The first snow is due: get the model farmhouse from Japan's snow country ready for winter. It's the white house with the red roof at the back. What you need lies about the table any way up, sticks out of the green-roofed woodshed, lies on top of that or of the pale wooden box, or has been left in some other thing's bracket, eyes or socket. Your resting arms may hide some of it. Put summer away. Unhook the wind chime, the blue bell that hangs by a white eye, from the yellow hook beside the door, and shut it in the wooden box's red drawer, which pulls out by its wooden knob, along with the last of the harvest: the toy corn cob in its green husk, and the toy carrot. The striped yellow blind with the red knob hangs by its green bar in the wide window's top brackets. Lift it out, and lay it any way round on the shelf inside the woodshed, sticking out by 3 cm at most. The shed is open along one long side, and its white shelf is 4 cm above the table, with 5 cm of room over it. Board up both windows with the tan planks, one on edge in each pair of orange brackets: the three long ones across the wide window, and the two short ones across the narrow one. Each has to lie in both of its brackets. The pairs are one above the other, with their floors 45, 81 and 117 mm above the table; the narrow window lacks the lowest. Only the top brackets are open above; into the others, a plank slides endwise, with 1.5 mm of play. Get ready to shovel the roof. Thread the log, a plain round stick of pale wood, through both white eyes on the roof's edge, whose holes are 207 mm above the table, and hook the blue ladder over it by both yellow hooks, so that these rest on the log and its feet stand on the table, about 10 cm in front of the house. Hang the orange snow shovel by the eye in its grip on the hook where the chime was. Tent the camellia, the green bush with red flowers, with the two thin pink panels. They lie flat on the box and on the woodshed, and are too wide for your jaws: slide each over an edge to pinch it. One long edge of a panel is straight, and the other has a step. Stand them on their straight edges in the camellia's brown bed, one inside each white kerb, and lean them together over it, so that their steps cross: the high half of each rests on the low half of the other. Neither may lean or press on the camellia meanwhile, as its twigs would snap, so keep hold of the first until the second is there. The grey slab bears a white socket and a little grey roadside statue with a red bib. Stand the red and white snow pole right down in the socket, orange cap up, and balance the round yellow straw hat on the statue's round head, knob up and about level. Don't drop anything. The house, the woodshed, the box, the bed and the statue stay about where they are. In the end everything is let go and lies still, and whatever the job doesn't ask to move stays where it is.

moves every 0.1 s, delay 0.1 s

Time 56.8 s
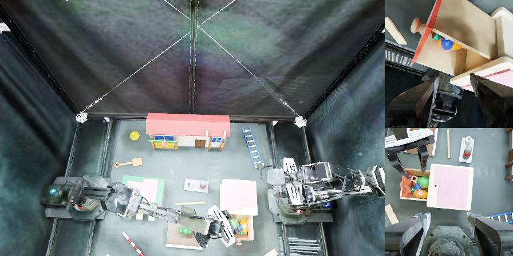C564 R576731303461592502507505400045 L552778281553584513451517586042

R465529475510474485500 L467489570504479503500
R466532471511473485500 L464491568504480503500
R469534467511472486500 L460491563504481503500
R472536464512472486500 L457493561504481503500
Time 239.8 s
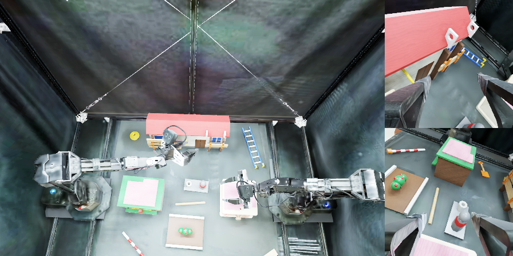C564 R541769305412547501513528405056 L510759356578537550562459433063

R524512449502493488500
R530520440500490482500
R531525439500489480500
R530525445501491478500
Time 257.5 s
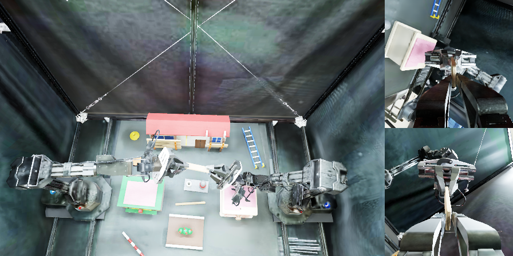C564 R522738323410458512457581460005 L505732324584550522536419546005

R500497500
R500498500
R501498500
R500498500
R500498500
hold
R500498500
hold
L500500501499500500514
L500500500499500500514
L493496499500500500511
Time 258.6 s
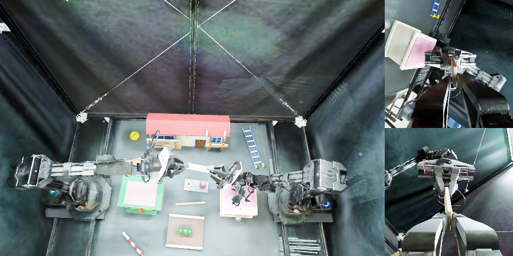C564 R522737323411456511455580460004 L505732324584550522536419547016

R500503500 L486491497
R500503501 L478485495
R500503501 L475483494
R500503501 L478484494
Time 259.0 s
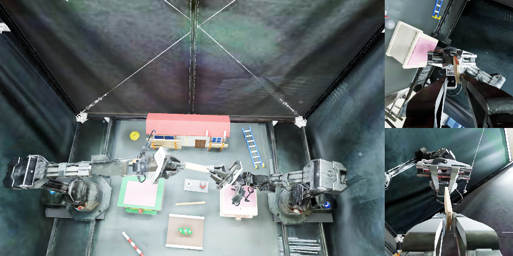C564 R522737323411456511455580460004 L499729323583550522536419547018

R500503501 L482488495
R500503500 L489493497
R500502500 L495497497
L498499498
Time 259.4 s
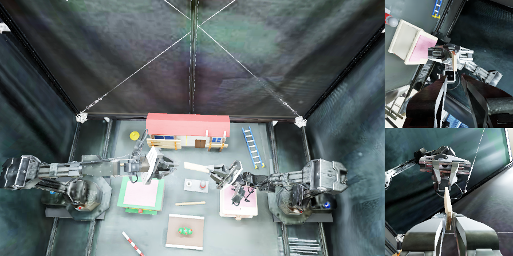C564 R521737323411456511456580460004 L495727322584550522536419547018

L499499499
L499499499
L499499499
L499498499
hold
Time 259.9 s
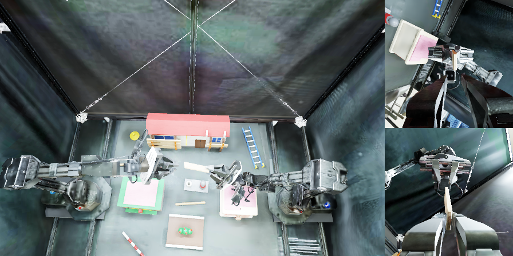C564 R521738323411457511456580460004 L495727322584550522536419546018

hold
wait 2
R506507508496497498497 L510503494503506499500
R512514517491494497497 L520506488506511499500
R522524533484492495497 L538511482510517496511
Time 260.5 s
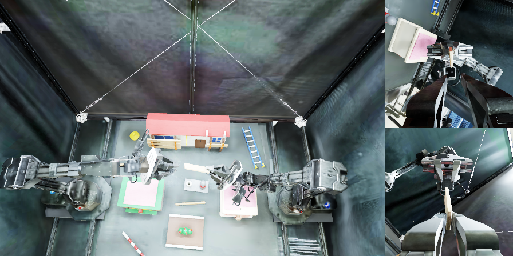C564 R523740325409459510459579454004 L497727320586548518538417540018

R529531542479490493497 L551516478513521494511
R532538547475489491497 L560515485518519489516
R532541548472489489497 L564514493520516485510
R532541544470490488497 L563516510524508484515
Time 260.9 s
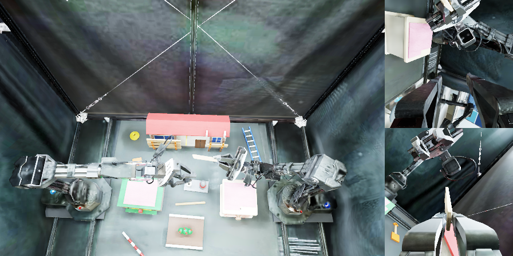C564 R533750341405470509473563427004 L516734312593537504537407509037

R531540542468492487497 L557517523523503484510
R519525526481495492497 L538510522517497489506
R517524527481497492497 L530514532519491493509
R518527529475495492497 L530521541522486494509
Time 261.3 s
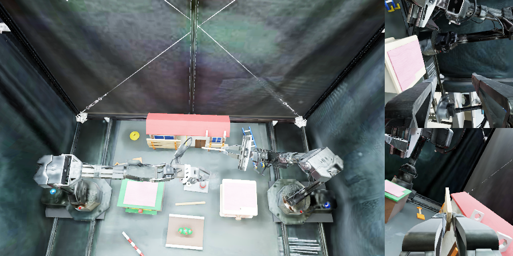C564 R542761351402484508486539409004 L531741319597523510524405482050

R522527536473498491497 L527531553526481497512
R521524534476499492497 L520536557526479500507
R514518523483499494497 L509536555524479504506
R510513517488499496497 L502537554524479507500
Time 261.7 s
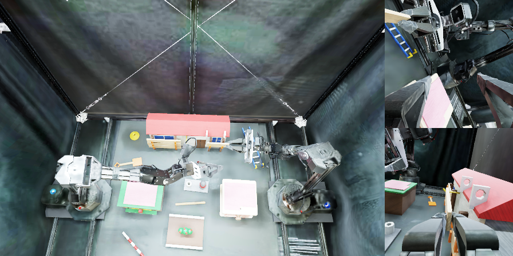C564 R549769362401496510490509401004 L538755335592516536533416456062

R506507511494500498497 L494536554523479510500
R503504507 L488536553522478513500
R501502504 L485531545518481513500
R500501504 L484526538514484512500
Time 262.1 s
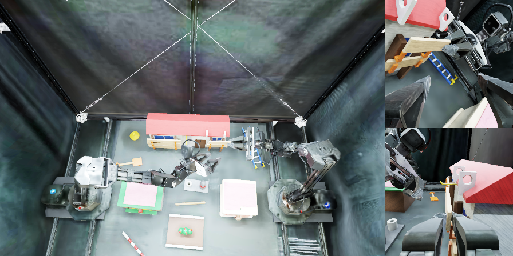C564 R550771364400499509491504401004 L534770351577517561557439445063

R500501504 L488515527510488508500
R500501504 L491509521507491505500
R500500503 L496502513504495502500
R500500502 L499497509501497500500
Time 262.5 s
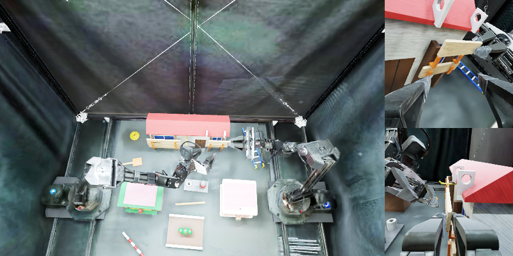C564 R550771365400499510490504401004 L530776357569518570568451445063

L500494507
L501494506
L501494506
L501493505
